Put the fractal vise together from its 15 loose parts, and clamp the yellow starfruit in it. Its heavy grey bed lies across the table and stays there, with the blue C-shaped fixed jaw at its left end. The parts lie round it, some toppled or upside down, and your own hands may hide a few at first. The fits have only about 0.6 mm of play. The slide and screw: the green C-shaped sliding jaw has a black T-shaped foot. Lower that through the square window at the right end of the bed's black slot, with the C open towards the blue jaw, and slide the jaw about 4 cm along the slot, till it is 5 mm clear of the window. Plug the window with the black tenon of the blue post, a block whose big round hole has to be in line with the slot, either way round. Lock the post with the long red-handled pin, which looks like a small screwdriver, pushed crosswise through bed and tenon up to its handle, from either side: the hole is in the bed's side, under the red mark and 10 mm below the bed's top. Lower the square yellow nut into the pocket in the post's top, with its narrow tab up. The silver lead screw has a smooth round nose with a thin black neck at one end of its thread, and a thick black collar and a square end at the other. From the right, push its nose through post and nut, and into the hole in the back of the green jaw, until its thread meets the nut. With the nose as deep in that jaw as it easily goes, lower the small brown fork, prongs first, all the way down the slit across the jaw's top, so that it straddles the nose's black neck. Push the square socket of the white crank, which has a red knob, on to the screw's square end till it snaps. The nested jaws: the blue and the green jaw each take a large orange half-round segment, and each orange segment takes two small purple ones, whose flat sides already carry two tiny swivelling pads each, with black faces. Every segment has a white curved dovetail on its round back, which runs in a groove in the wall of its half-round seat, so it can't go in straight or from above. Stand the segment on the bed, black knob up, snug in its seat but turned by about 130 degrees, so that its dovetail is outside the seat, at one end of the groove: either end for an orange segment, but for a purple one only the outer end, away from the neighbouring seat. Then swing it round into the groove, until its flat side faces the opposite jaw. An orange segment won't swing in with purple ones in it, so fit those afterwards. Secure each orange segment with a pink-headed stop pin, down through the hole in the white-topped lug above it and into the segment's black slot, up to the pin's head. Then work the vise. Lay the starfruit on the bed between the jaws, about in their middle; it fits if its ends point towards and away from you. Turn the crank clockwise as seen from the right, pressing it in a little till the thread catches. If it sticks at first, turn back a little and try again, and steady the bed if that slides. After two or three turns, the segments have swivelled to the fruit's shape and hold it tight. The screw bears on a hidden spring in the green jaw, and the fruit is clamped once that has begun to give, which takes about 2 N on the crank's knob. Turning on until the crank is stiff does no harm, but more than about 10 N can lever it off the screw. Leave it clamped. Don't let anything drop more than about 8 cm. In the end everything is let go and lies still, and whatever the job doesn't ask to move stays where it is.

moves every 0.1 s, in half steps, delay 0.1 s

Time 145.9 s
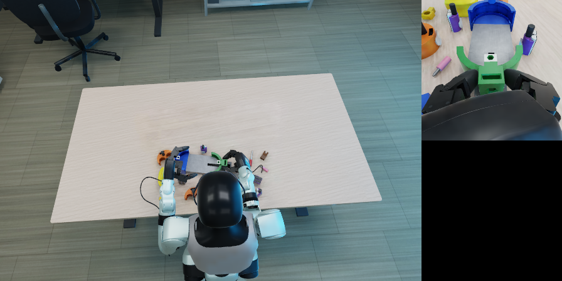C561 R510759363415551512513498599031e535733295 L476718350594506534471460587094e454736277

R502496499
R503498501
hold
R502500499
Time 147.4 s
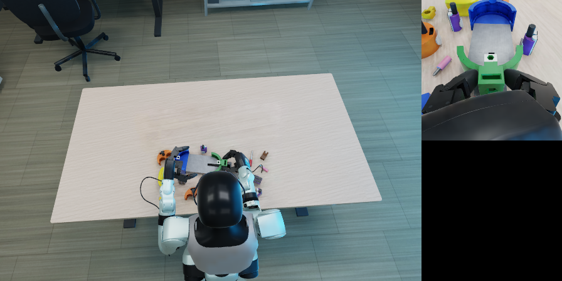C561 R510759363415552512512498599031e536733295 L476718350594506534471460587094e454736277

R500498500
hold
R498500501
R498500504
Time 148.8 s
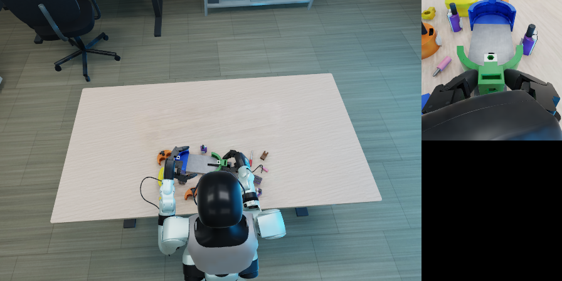C561 R510759363415552512513498599031e536733295 L476718350594506534471460587094e454736277

R498502501
R498500501
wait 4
R494500501
R489502502
R485502502
R500500500
R500500500
hold
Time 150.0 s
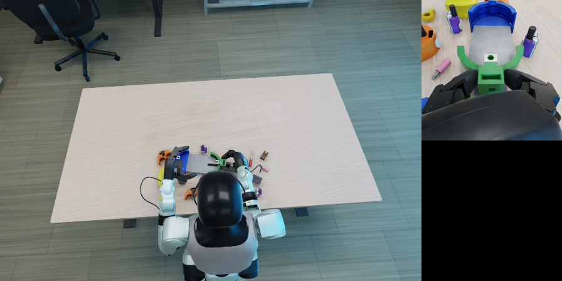C561 R508759363415551511512499599031e535733296 L476718350594506534471460587094e454736277

R504500500
R504500500
R502500499
R498500501
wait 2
R500502500
hold
R500504500
R500506500
R499506498
R499506498
R499504498
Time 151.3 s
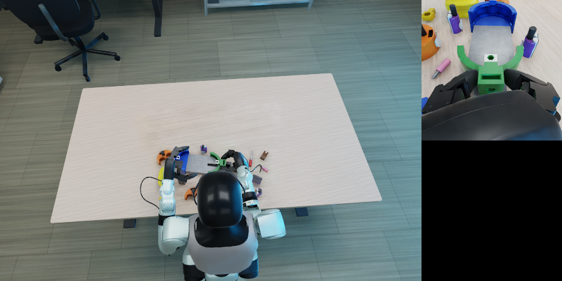C561 R508759363415551511512498599031e535733296 L476718350594506534471460587094e454736277

R499502498
hold
R502502499
hold
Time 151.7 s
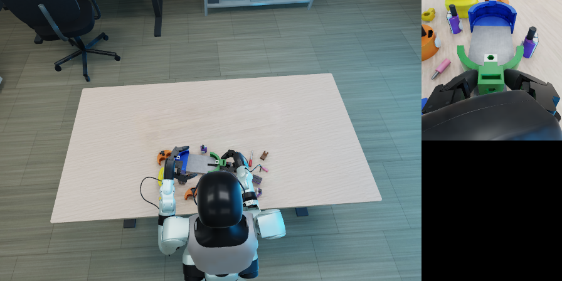C561 R508759363415551512512498599031e535733296 L476718350594506534471460587094e454736277

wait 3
R498502501
R492504503
R488504503
R489504502e499498503 Le500500500
R500500500
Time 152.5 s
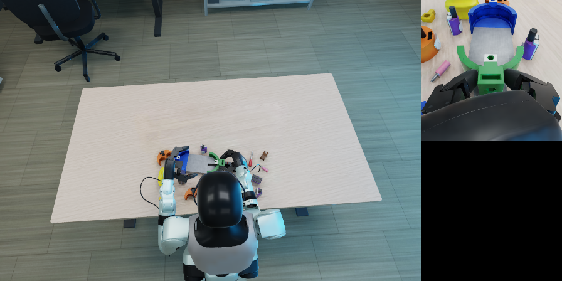C561 R506759363415551511512498599031e535732296 L476718350594506534471460587094e454736277

R500500500
hold
hold
hold
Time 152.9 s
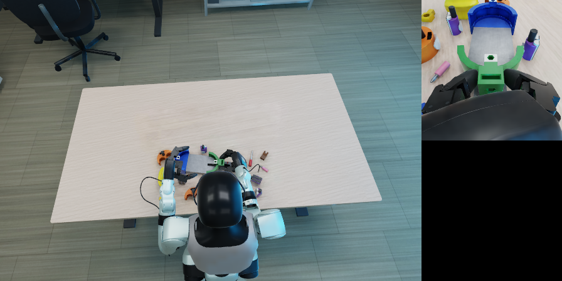C561 R506759363415551511512498599031e535732296 L476718350594506534471460587094e454736277

R498500501
R497500502
R497502502
R496502500
R497502499
hold
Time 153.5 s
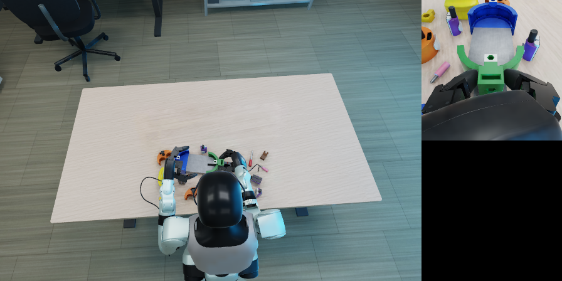C561 R506759363415551511512498599031e535732297 L476718350594506534471460587094e454736277

hold
R497500499
R497498499
R500498500
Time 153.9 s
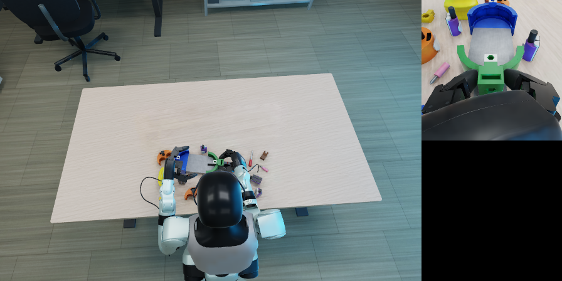C561 R505759363415551511512498599031e535732297 L476718350594506534471460587094e454736277

hold
R501496502
R501498502
R500500500
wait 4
R498500501
R499502503
hold
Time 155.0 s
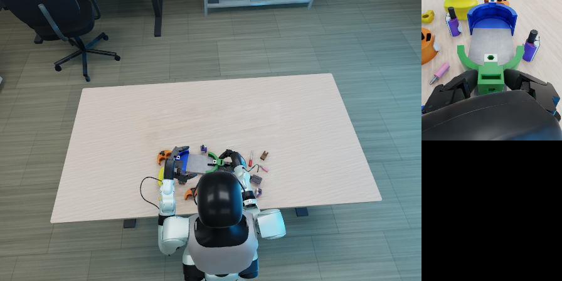C561 R505759363415551511512498599031e534732297 L476718350594506534471460587094e454736277

hold
R500500500
hold
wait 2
R500500500500500500515
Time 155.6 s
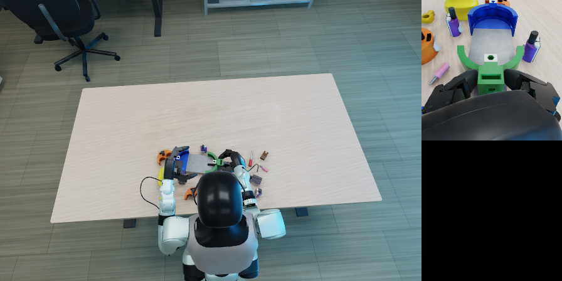C561 R505759363415551511512498599031e534732297 L476718350594506534471460587094e454736277

R500500500500500500515
R500500500500500500513
R501500502500500500507
R501498502501500502506
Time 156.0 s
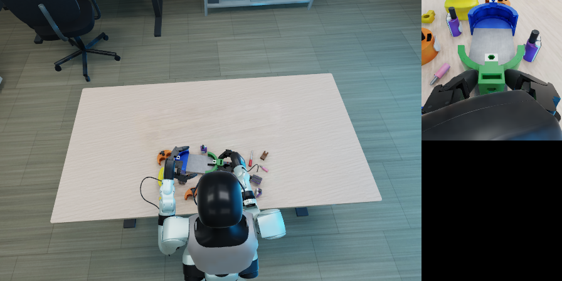C561 R505759363415551511512499599034e534732297 L476718350594506534471460587094e454736277

R501498502501500502505
R501498502503500501505
R501498502502500499505
R501498502500500500505
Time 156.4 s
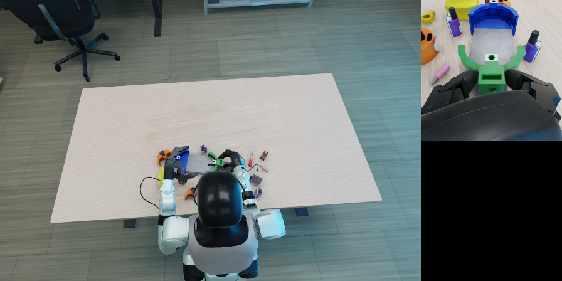C561 R505759363415551511511498599035e534732297 L476718350594506534471460587094e454736277

hold
hold
hold
hold
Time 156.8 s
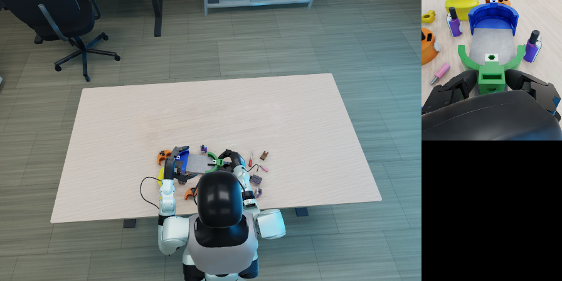C561 R505759363415551510511499599036e534732297 L476718350594506534471460587094e454736277

R507494500
R513492499
R522482498
R530478495
R528472492507494496500
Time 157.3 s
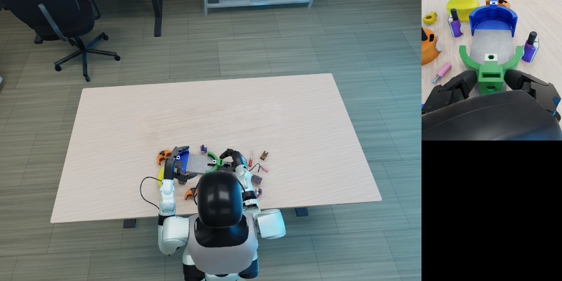C561 R507757363414551510511499599036e536732296 L476718350594506534471460587094e454736277

R523470488511490491500
R514478484518482487522
R505484481522476482522
R503492479526472477518
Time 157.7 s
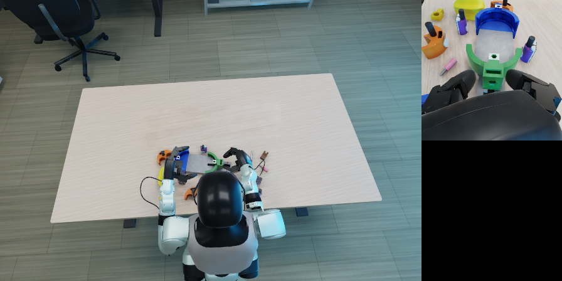C561 R511753361416554508504492600042e539733294 L476718350594506534471460587094e454736277

R502496477526472477512
R502498477529470478509
R502498477529470478507
R502498477527472479506
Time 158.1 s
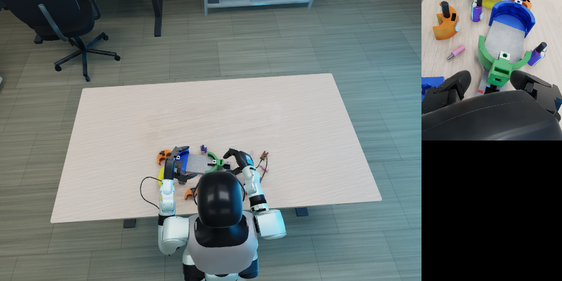C561 R512752358423563503486477596052e545734292 L476718350594506534471460587094e454736277

R503500479527474479505
R506500480527474479505
R505500478527472476500
R508502479527472476500
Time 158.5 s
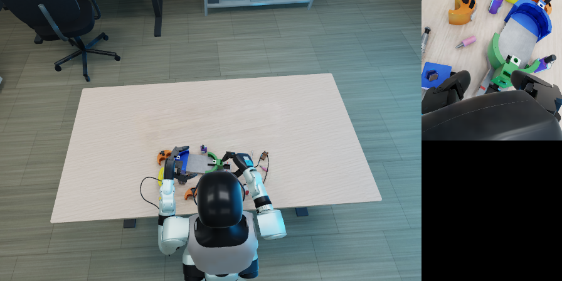C561 R513752355431573501465466587053e550733291 L476718350594506534471460587094e454736277

R505502478529472478500
R508502479527472479500
R508502479524474478500
R508502479527474479500
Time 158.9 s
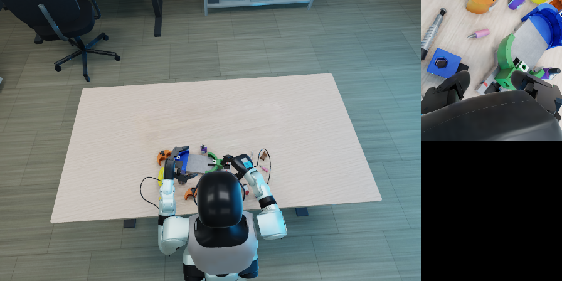C561 R514752351441581502446458573053e555732291 L476718350594506534471460587094e454736277

R509502480529474478500
R511502479527474479500
R509500480525474480500
R509502480527474479500
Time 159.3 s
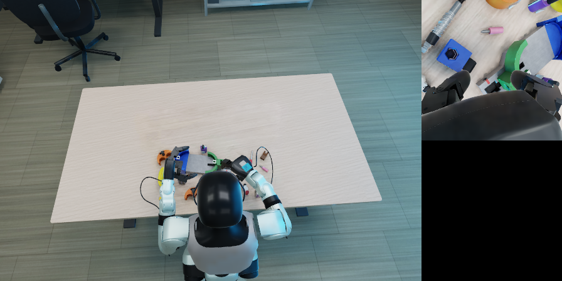C561 R515752348451587507430456556053e560730291 L476718350594506534471460587094e454736277

R512502481527474476500
R512502481527472476500
R512502481527472479500
R512502481527474479500
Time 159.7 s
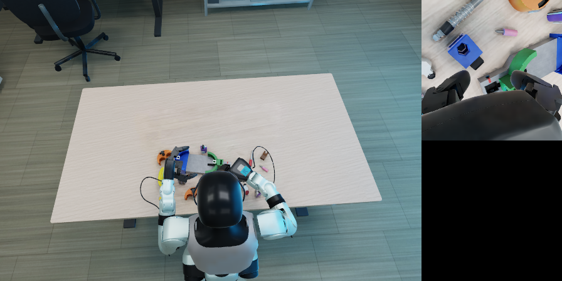C561 R516752345462591514415459535053e564728292 L476718350594506534471460587094e454736277

R511498484527476479500
R511498484527476479500
R511502484527476479500
R513504483527474479500
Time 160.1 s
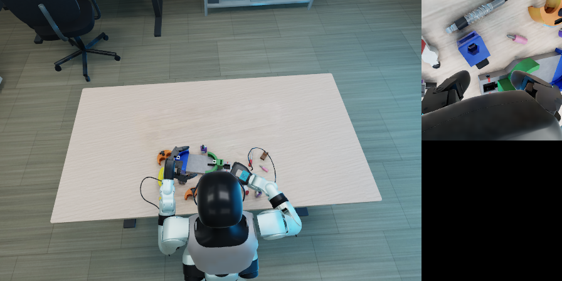C561 R516752341470593522407467513053e567725292 L476718350594506534471460587094e454736277

R513504483527474479500
R513504483527476479500
R511504484527476479500
R512510485527476479500
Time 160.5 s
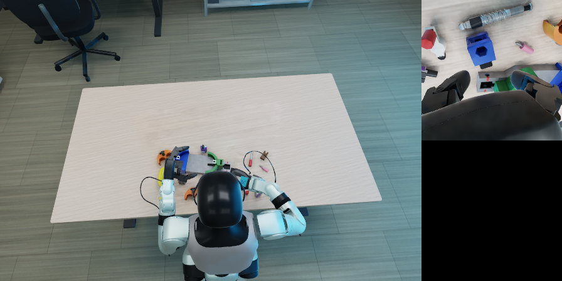C561 R517752338477592533403478492053e570723292 L476718350594506534471460587094e454736277

R514516484527476479500
R513528487522482482500
R512532493515488486500
R509532499511492491500e508492505
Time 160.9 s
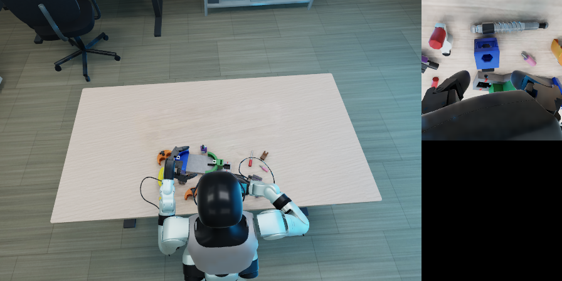C561 R518755335481589542404491475053e572722291 L476718350594506534471460587094e454736277

R510528501507496493500e510488508
R508524502505500497500
R508520502503502498500
R509520506
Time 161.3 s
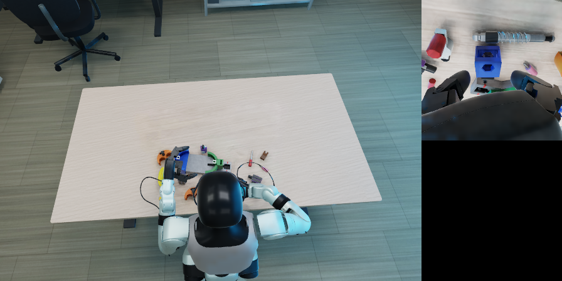C561 R518759334482587545405496470053e573721292 L476718350594506534471460587094e454736277

R508520505
R508520505501502497500e507490512
R510514505e512484516
R509508504
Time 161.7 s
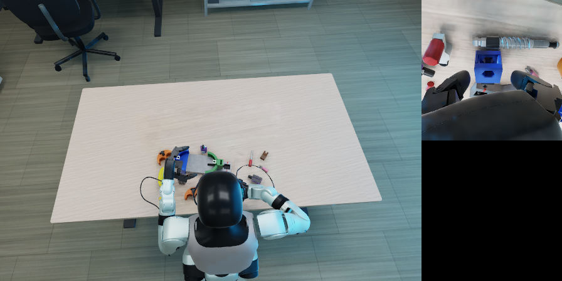C561 R518762334483587546405498469053e573721293 L476718350594506534471460587094e454736277

R506504501499506503500
R508500505500506500500
R509500506
R509500506
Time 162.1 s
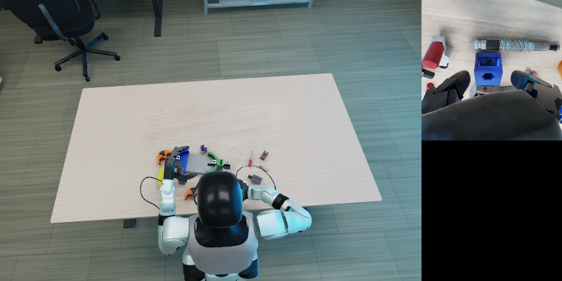C561 R518763334483587546405498469054e573720294 L476718350594506534471460587094e454736277

R506500506
R505500504
R504500502
hold
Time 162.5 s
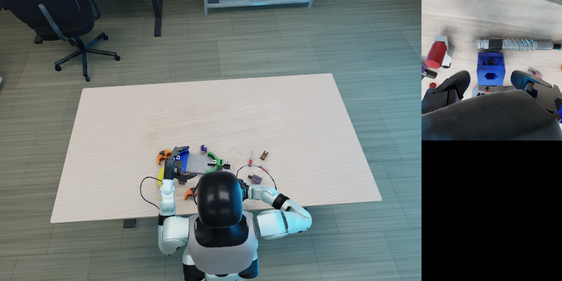C561 R519763334484587546405498470054e574720294 L476718350594506534471460587094e454736277

hold
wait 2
R499506503
R500510507
R497516511
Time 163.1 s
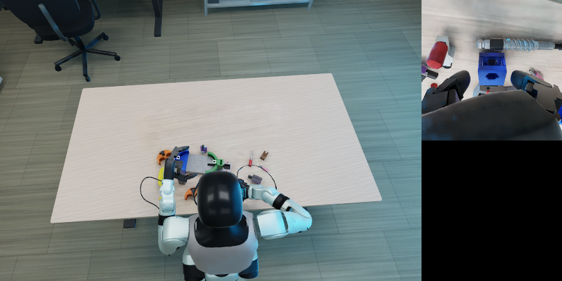C561 R519763335484587546404498471054e573720294 L476718350594506534471460587094e454736277

R496518512
R495520510e495496522
R497516507e500490523
R497516502
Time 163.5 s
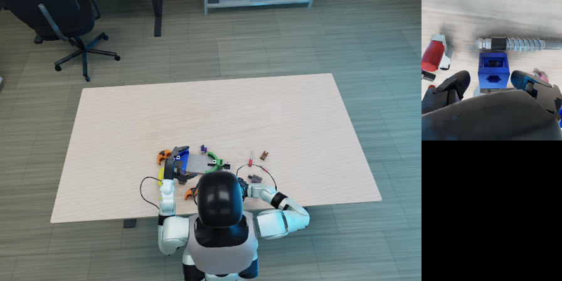C561 R519765337484587547404498471054e572720296 L476718350594506534471460587094e454736277

R496516500
R496514505
R494510506
R495508503e499492517
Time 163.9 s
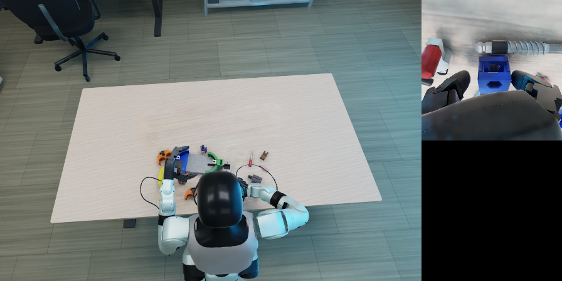C561 R519768338484587546404498472054e572720299 L476718350594506534471460587094e454736277

R497504502504498500460e501490516
R499504498500500500460
R498504497500500500460
R500502500500500500466
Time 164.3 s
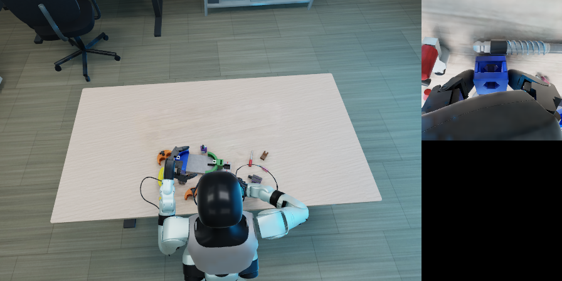C561 R518768338484587547404498471038e572719301 L476718350594506534471460587094e454736277

R500502500500498500466
R500502500499498498466
hold
hold
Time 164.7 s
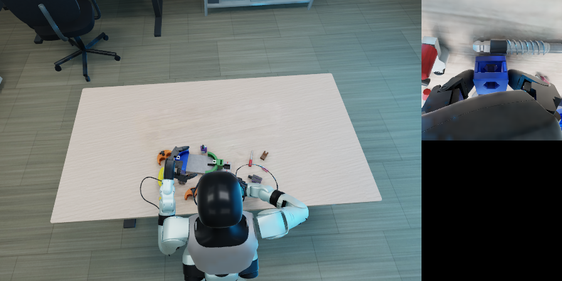C561 R518768338483587547404498471038e571719301 L476718350594506534471460587094e454736277

hold
hold
R502492499
R502484499
R500462500498504504490
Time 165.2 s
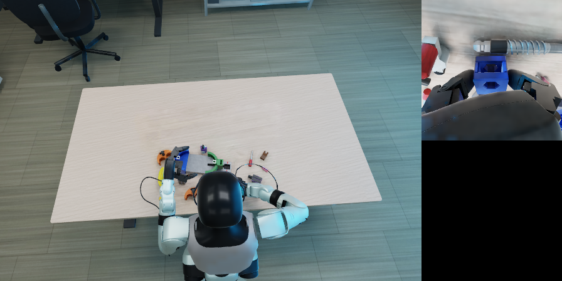C561 R519768338485587547404499471038e572718301 L476718350594506534471460587094e454736277

R494442506495508510490
R490430514488516519490
R489430516483520522490
R489438521480526524490
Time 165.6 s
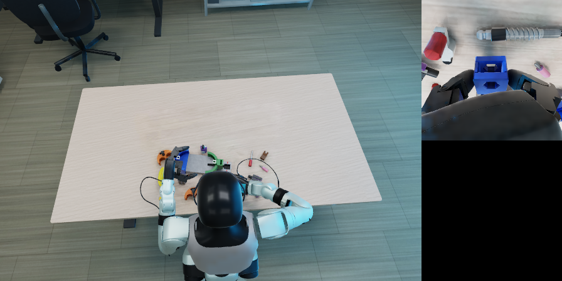C561 R519761338485589542403494477038e575715301 L476718350594506534471460587094e454736277

R492448521478528525490
R492458521476528526490
R495466522478526525490
R495470522478528525490
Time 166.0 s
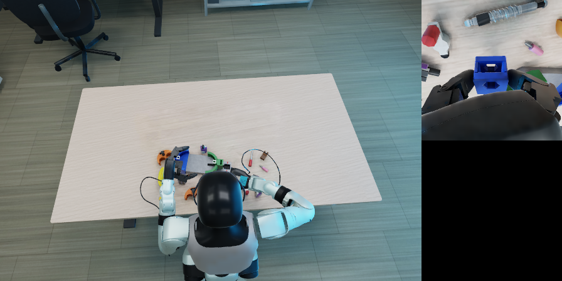C561 R518755341479593531402480495038e575714301 L476718350594506534471460587094e454736277

R496474524478530525490
R495476526477532528490
R496476528477532528490
R496478528476532526490
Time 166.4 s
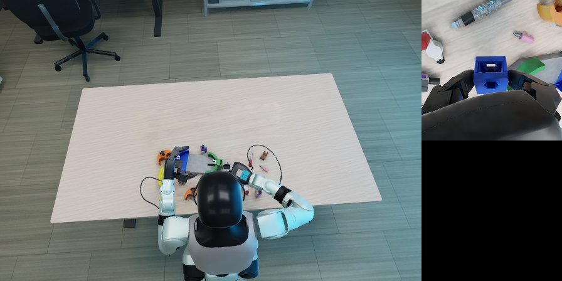C561 R518752343472594521407468516038e575716300 L476718350594506534471460587094e454736277

R498480527476532526490
R497482525478530525490
R500484526478530525490
R498484527478530525490
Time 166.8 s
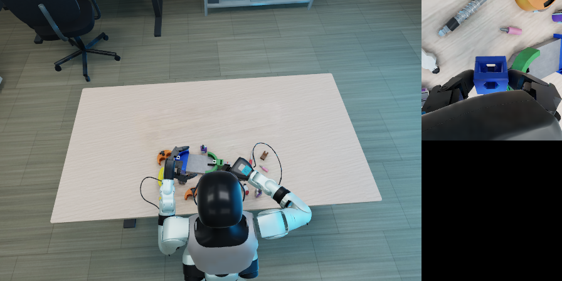C561 R517751346462592512416461537038e573718299 L476718350594506534471460587094e454736277

R498486527478532525490
R498488527478532525490
R500488526478532525490
R501488528479530523490
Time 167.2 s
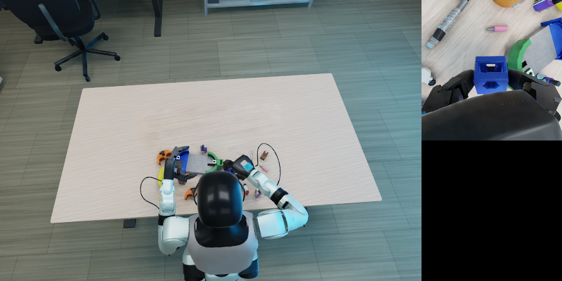C561 R516751348452587505430458558038e571720298 L476718350594506534471460587094e454736277

R500490526480530522490
R500492526479530523490
R500492526479530523490
R502492527477532524490
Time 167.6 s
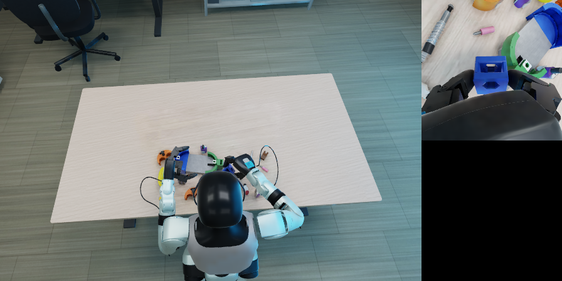C561 R516751351442581502447460575038e568723297 L476718350594506534471460587094e454736277

R502494527477532524490
R501496525477532524490
R501496525477532524490
R501498525479532523490
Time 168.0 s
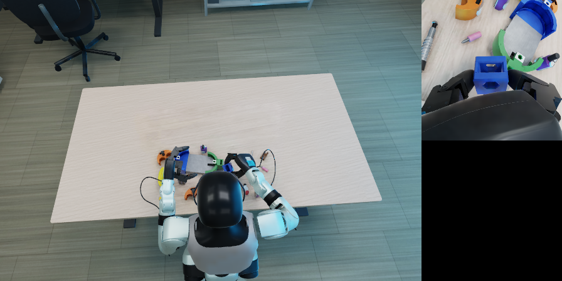C561 R515752354431573500467468589038e564726297 L476718350594506534471460587094e454736277

R501498525478530521490
R500500523478530521490
R501500525478530521490
R501500525479530523490
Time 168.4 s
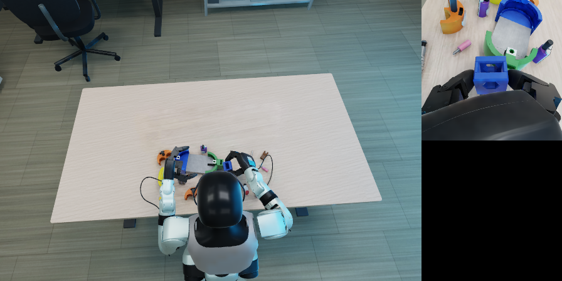C561 R514753357423563502487480597038e560728297 L476718350594506534471460587094e454736277

R501502525480528522490
R502504522483524518490
R500504519487520513490
R499504517490518511490
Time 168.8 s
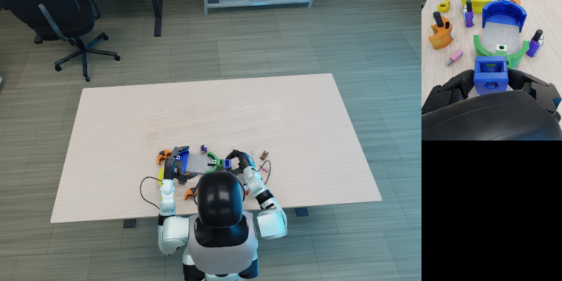C561 R514755359416555507504494600038e556730297 L476718350594506534471460587094e454736277

R498506515494514509490
R498506513495512508490
R497502511499508506490
R496494509
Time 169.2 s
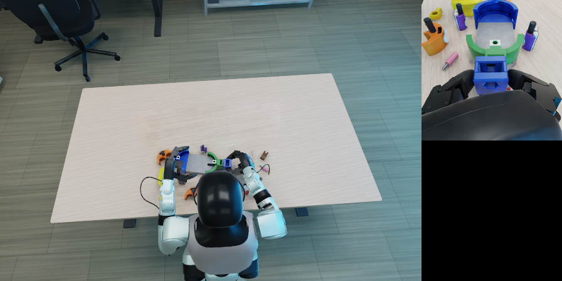C561 R514758361414551510512501599038e553731297 L476718350594506534471460587094e454736277

R497492507
R495488508
R494488506
R496488505
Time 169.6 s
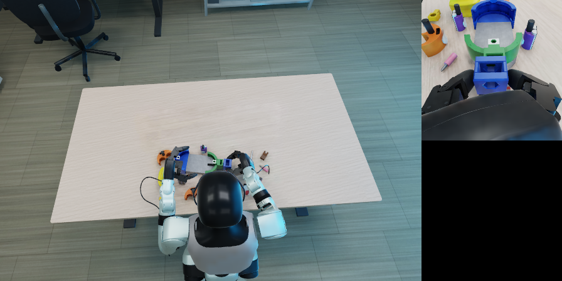C561 R514758361414550511514502599038e553731298 L476718350594506534471460587094e454736277

R496490505
R498492504
R499496503
hold
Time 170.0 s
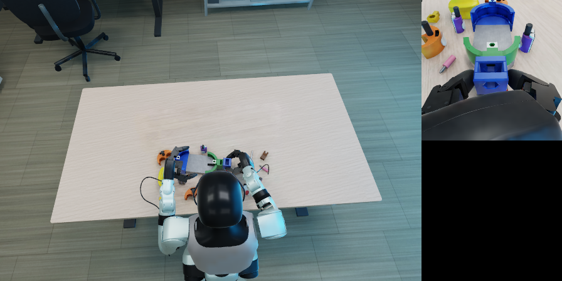C561 R514757362414550511514501599038e552731298 L476718350594506534471460587094e454736277

hold
R501502502504502502490
R504504502505506504490
R504510502503504505490
R504516500
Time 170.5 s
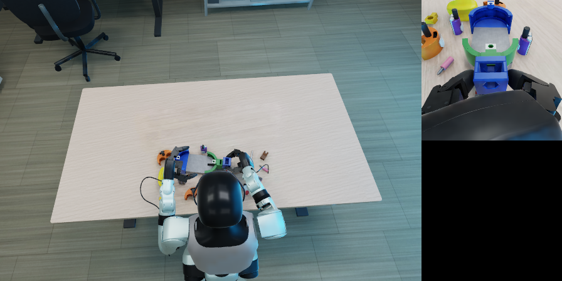C561 R514756362413548514515498599038e552731297 L476718350594506534471460587094e454736277

R503516498
R502512496
R501512497
R501512497
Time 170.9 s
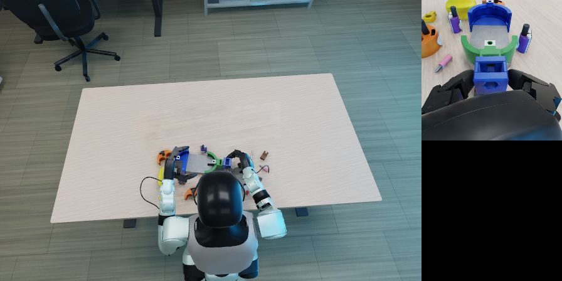C561 R514758362413547515515497599038e552731297 L476718350594506534471460587094e454736277

R502518496
R502518499
R501522497
R500500500500500500490
